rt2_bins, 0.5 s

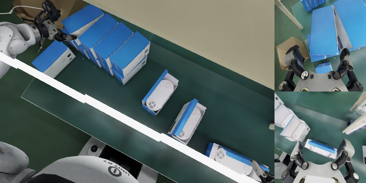R 352 -444 308, 74 34 -58, 39 -92 -4, 120. L 506 493 206, 80 -30 -53, -44 -88 -17, 119. Camera 239 -1 918, 19 10 -98, 46 -89 0

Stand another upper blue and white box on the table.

0 128 128 128 128 128 128 0 155 104 134 127 128 117 34
